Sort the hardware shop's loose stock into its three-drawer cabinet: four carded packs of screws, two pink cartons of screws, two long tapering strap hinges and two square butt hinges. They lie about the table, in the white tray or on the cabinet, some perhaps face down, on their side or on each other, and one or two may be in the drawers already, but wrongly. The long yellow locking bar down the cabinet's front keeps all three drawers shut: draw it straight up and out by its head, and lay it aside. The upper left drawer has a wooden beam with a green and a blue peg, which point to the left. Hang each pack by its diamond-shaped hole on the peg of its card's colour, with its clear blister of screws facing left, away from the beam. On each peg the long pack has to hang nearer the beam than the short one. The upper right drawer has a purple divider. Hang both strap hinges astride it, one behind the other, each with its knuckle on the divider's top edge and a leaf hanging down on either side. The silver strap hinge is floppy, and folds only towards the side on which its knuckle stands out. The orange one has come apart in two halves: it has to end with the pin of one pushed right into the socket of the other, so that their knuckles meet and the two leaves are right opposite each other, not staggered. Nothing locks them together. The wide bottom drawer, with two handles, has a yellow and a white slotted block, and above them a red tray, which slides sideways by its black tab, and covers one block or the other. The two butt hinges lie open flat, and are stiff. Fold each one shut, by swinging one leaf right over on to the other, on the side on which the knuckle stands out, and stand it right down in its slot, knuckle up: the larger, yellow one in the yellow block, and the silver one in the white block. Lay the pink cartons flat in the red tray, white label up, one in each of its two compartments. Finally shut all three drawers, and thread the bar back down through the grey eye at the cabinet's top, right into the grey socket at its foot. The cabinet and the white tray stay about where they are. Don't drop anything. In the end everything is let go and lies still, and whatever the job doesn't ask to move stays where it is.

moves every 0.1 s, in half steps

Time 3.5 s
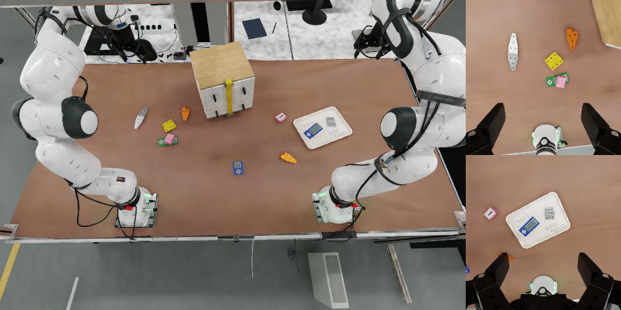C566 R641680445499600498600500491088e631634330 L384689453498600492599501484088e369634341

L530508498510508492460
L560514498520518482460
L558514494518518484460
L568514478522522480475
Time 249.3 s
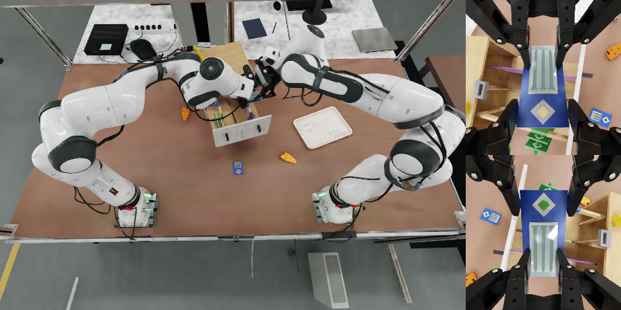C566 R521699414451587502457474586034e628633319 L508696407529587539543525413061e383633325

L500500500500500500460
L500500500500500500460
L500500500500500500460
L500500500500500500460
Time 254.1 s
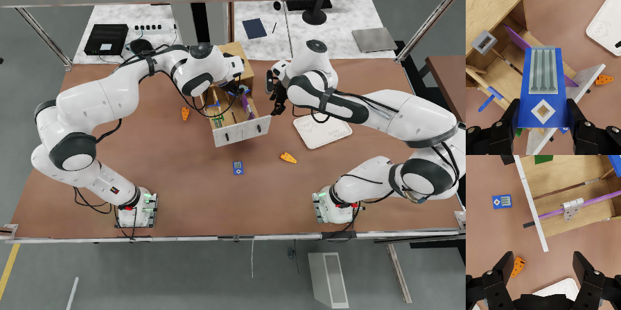C566 R541712403475597506502495600078e633634306 L498697414527592529584492446057e381633326

R542576472498522488500 L436498492478468488490
R544578472500522488500 L434500490478468486490
R546578470500520488500 L430500492478468486490
R546580470500520488500 L428502490478466486490
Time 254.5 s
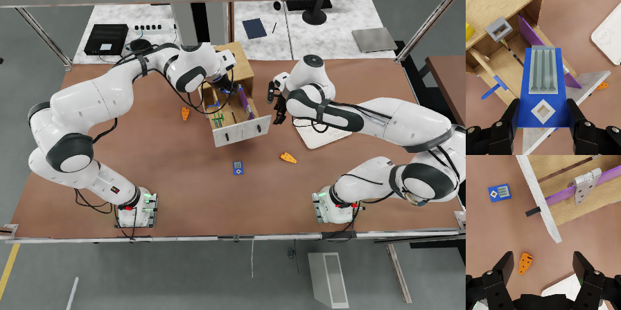C566 R547725399481598505512498599078e633635304 L491696416528593525590483460057e379632324

R546580468500520490500 L426500490478466486490
R536554478502516492500 L442500486484474490490
R536554478502516492500 L444500486484476488490
R536556476500516492500 L444500486482474488490
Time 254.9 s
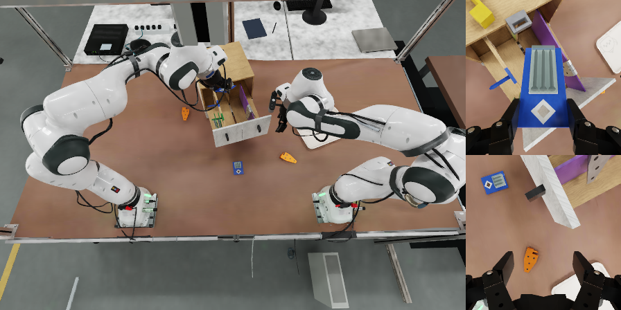C566 R552735395485599504521499598078e633635302 L485696418529593523594477473057e376632322

R540566474500518490500 L438502488478470486490
R532552480500514492500 L446502488482476488490
R532556478500514492500 L448502486482476488490
R532558478500514492500 L450502484482474486490
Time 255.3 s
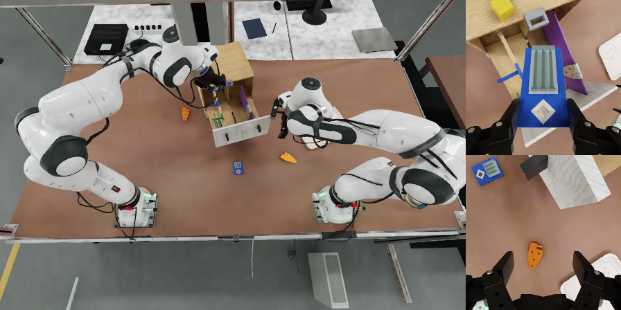C566 R557745392489599503528500596078e633635301 L479697420530593520595472486057e375631320

R536568474500516490500 L446504484480470486490
R526552480500512492500 L454502484484476488490
R526558480500514492500 L454504484484476486490
R526562480500514492500 L458504482482474486490
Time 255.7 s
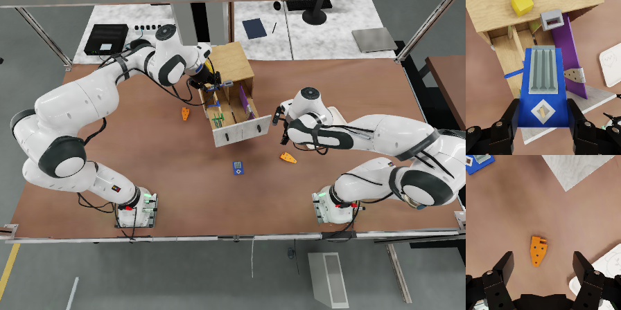C566 R562754388492600503535500594078e632635301 L474698421532593518595468499057e373631319

R530576476498516492500 L456506484480470484490
R522560482498512494500 L462504482484476486490
R520566482496512494500 L462506482482474486490
R516572482496512494500 L464506482482472486490
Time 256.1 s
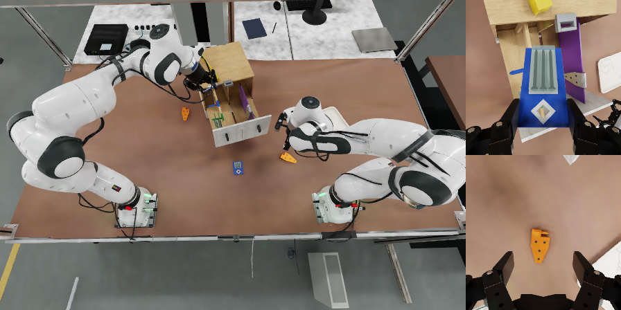C566 R567763385496600503541499591078e631635301 L470699422533593516593465512057e372631318

R518584478496514494500 L462508482480470484490
R510570482496510496500 L468506482484476486490
R510576482494508496500 L468506482484476486490
R508580484496506498500 L470508482482472484490
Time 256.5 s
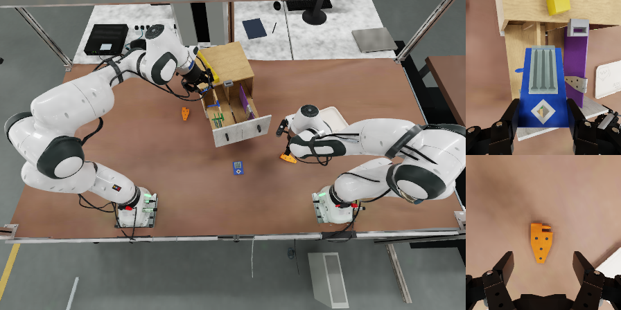C566 R571774382498600502545499589078e627634306 L467701423535593514589462525057e371631318

R510590482496506498500 L468510482480470482490
R506574484496504498500 L472506482484476484490
R498552486494502498500 L470510484482470484490
R490526494 L470514486480462480490
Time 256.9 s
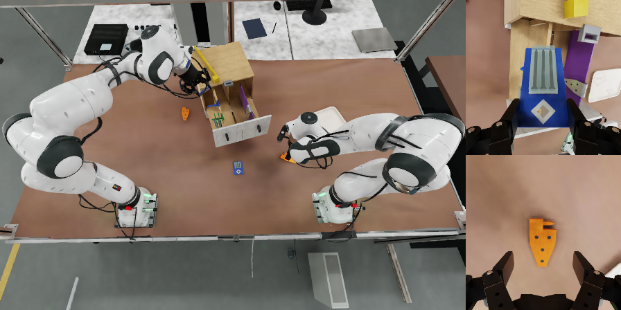C566 R574783379499600501547499588078e624634313 L464703423538592511583461539057e371631317

R486510500 L470520486476456478490
R484504502 L468524488476452476490
R484502504 L470526488474450476490
R484502504 L472528488474448476490
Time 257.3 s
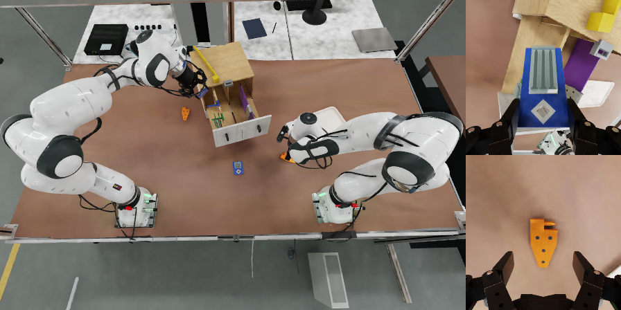C566 R574784379500600501547499588078e623634314 L461708424543590509569461561057e370631317

R488504502 L474528488474448476490
R492504502 L476528488474448476490
R496506500 L478530486474448476490
L480530486474448476490
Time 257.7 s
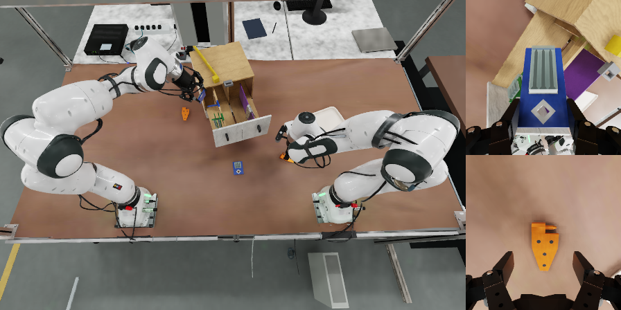C566 R572784380499600500547500588078e622634316 L459713424548587508549465580057e370631317

L482530486476448478490
L482530486476448478490
L480530488476448478490
R502496500 L480530488474448476490
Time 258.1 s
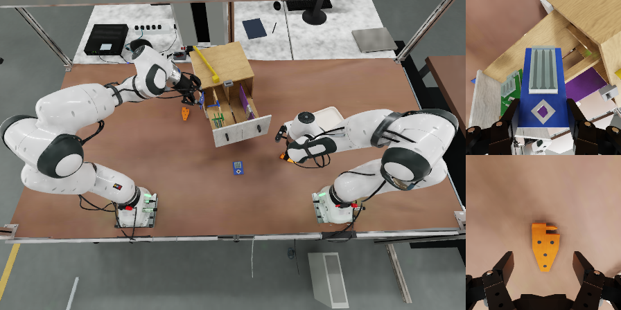C566 R572784380499600499547501588078e621634317 L459719424553584510527473592057e370631317

R502496500 L480532488474448478490
R502496500 L480532490474446478490
R502496500 L480534492474446478490
R502496500 L482534492474448478490
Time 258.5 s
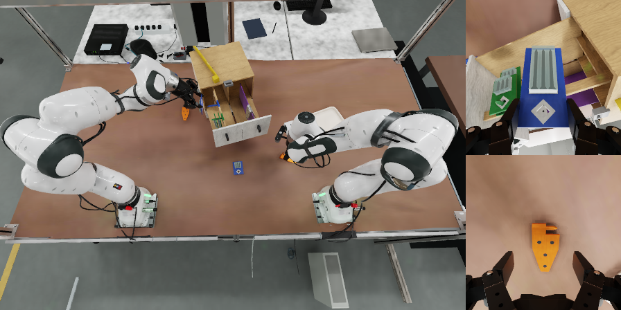C566 R572784380499600499547501588078e621634317 L457724424558581512502484599057e370631317

R502496500 L486538492476450480490
R502496500 L490542494476450480490
R502496500 L500542496482460484490
R502496500 L506540498486470488490
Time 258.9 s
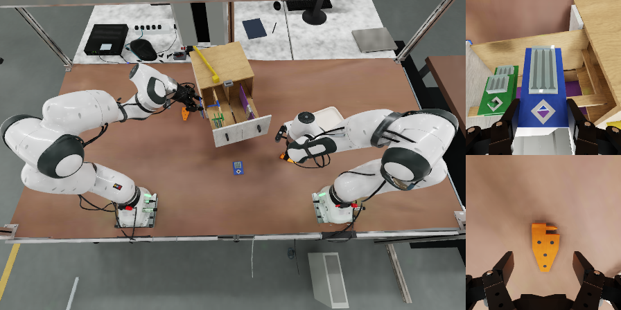C566 R572784380499600499547501588078e621634317 L457730424561578516482494598057e371631317

R502496500 L510536500490480492490
R502496500 L512532502492484492490
R502496500 L510528504494486494490
R502498500 L510524506496486494490
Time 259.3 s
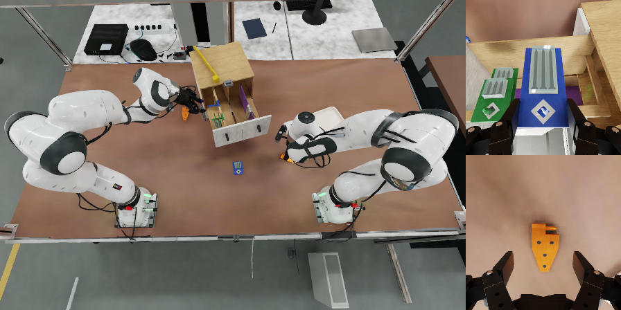C566 R572784380499600500547501588078e622634316 L458734424561578516477497597057e372631320

L510520506496488494490
R504500498 L512520506496488492490
R504500496 L510514506496490492490
R504500496 L506510506498490494490
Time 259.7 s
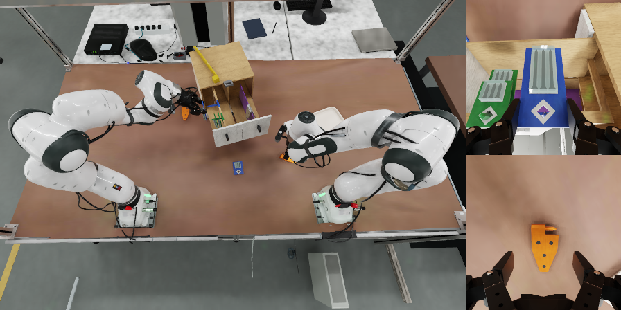C566 R572784380499600500547500588078e622634316 L460736424561578517475499597057e373631321

R504500496 L504506508500492494490
R504502496 L502502506500492494490
R504500496 L502502506500494494490
R502500498 L502502506500494494490
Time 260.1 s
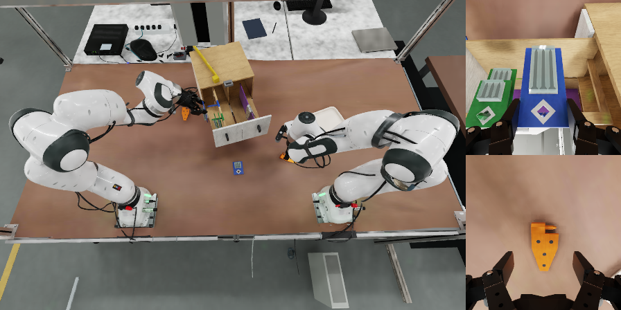C566 R572784380499600500547500588078e622634316 L460736424561577517473500596057e373631322

L500502504500496496490
L498504502
L498504502
hold
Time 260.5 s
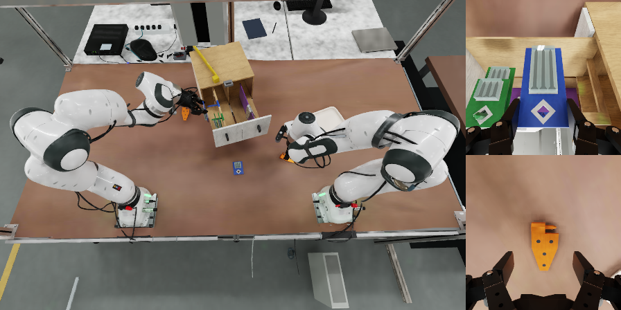C566 R572784380499600500547500588078e622634316 L460737425562576518472500596057e373631322

hold
hold
hold
hold
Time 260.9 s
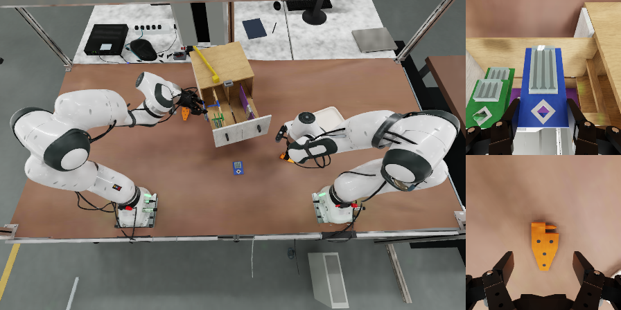C566 R572784380499600500547500588078e622634316 L460737425562576518472500596057e373631323

L504498500
L510498500498502500490
L516498500
L520498504496502502490
L516498504
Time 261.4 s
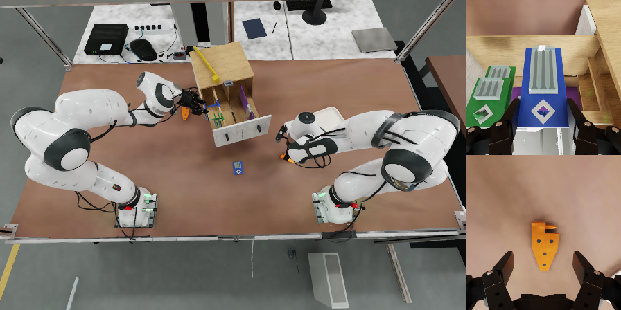C566 R573784380500600500547500588078e622634316 L462737425562576518473500596057e373631323

L512500504
L506502502
L504502500
hold
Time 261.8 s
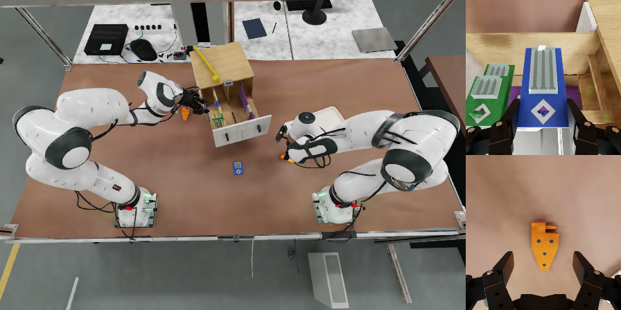C566 R573784380500600500547500588078e622634316 L462737426563576518473500596057e374631324

hold
L506500498
L512502500
L514502502
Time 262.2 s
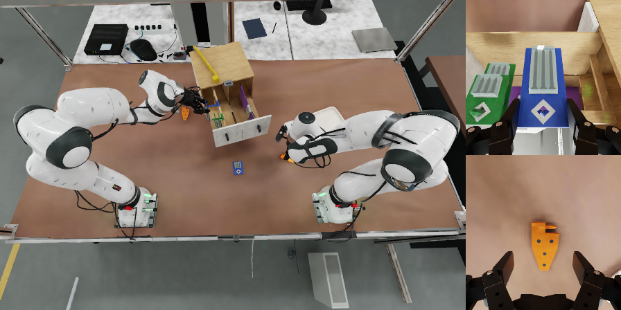C566 R573784380500600500547500588078e622634316 L464736425562577517473501596057e374632325

L516502504
L516504508
L518504508
L514504508
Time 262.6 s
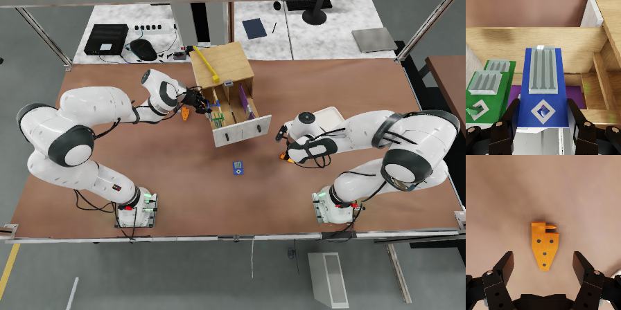C566 R573784380500600500547500588078e622634316 L466737426562577516473502596057e375632326

L516504508
L516504508
L514504508
L514504510
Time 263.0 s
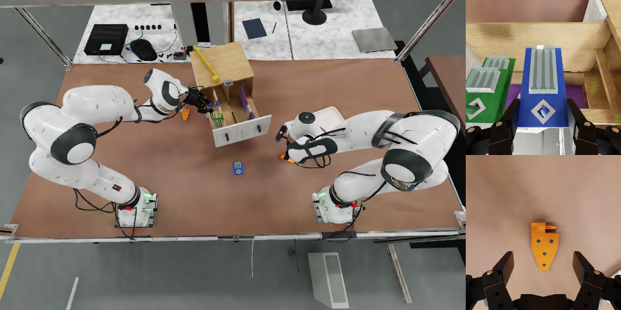C566 R573784380500600500547500588078e622634316 L468737426562577515474503596057e376632328

L516504510
L514504508
L516504508
L516504510
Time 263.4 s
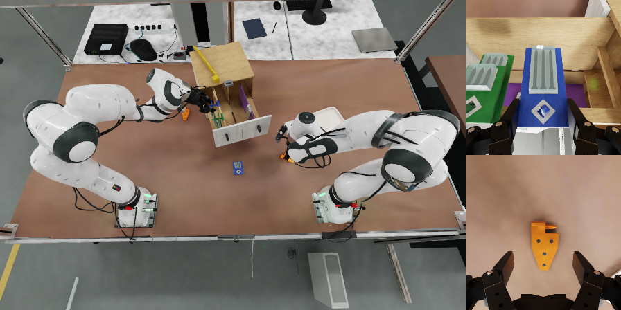C566 R573784380500600500547500588078e622634316 L471737427562577515474503596057e377632330

L514504508
L516504510
L518504510
L514504508
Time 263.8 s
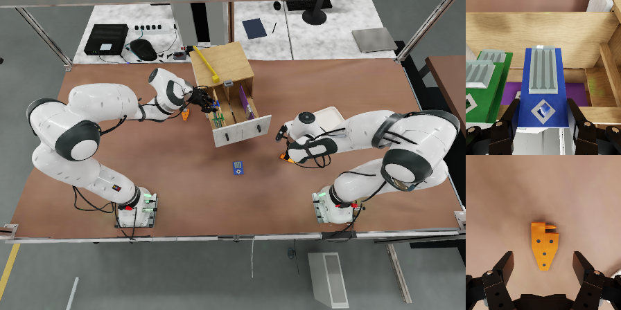C566 R573784380499600500547500588078e622634316 L473738428562577515474503596057e378633331

L510504508
L504502506
L502502504
hold
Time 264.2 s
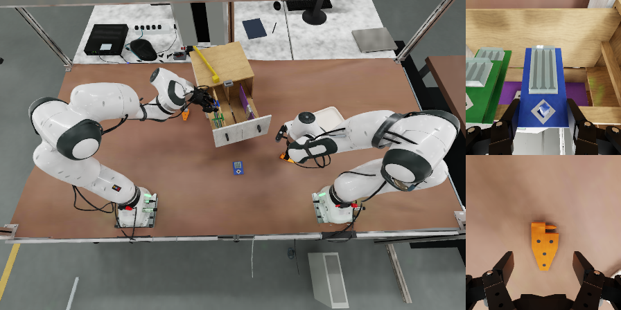C566 R572784380499600500547500588078e622634316 L474738428562577515473503596057e379633332

hold
hold
hold
hold
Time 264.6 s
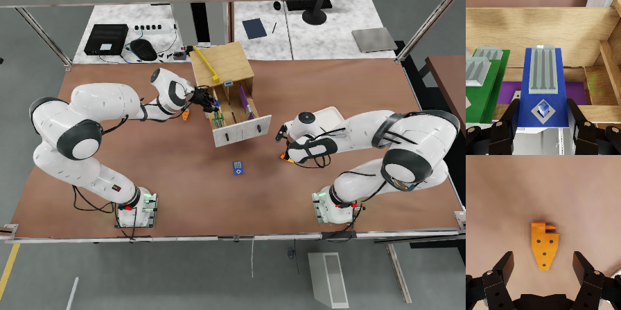C566 R572784380499600500547500588078e622634316 L474738429562577516473501596057e379633332

hold
hold
L498500500500500500514
L498500500500500500514
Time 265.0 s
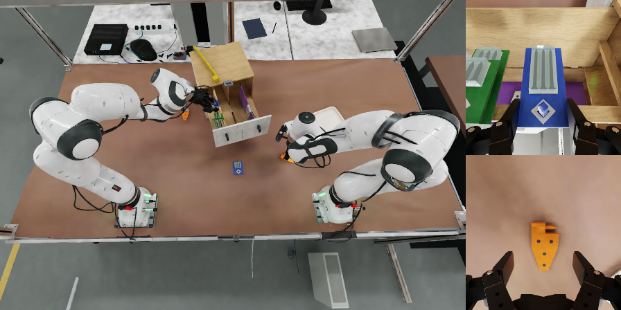C566 R572784380499600500547500588078e622634316 L474738429562577516473501596059e379633332

L498500500500500500514
L498500500500500500508
hold
hold
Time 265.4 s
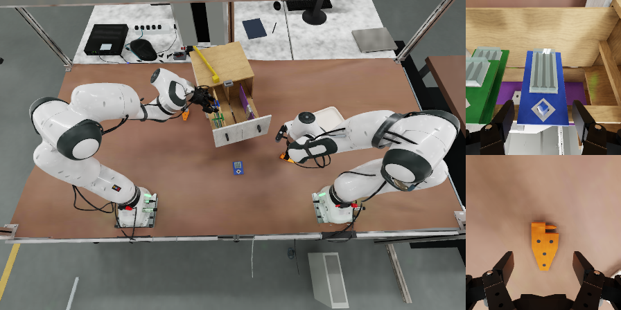C566 R572784380499600500547500588078e622634316 L474738429562577516473501596070e379633332

hold
hold
hold
hold
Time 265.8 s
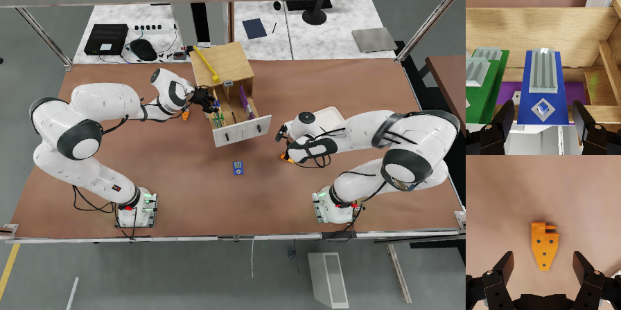C566 R572784380499600500547500588078e622634316 L474738429562577516473501596070e379633332

hold
hold
hold
L468466492
